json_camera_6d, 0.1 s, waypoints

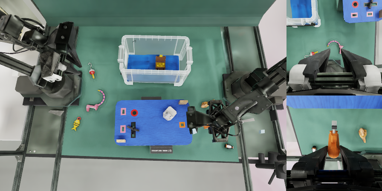R 278 115 726, 8 29 95, -2 -96 29, 26. L -216 -91 589, 47 32 82, -5 94 -34, 23. Camera 873, -1 -30 -95
{"right": {"position": [0.278, 0.115, 0.726], "rotation": [-0.997, 0.038, 0.072, -0.016, -0.956, 0.292], "gripper": 0.026}, "left": {"position": [-0.216, -0.091, 0.589], "rotation": [0.879, -0.125, -0.460, -0.047, 0.938, -0.345], "gripper": 0.023}}

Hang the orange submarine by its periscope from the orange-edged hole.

{"right": {"position": [0.273, 0.120, 0.732], "rotation": [-0.996, 0.043, 0.082, -0.017, -0.955, 0.295], "gripper": 0.000}, "left": {"position": [-0.227, -0.089, 0.614], "rotation": [0.901, -0.095, -0.423, -0.051, 0.946, -0.321], "gripper": 0.023}}
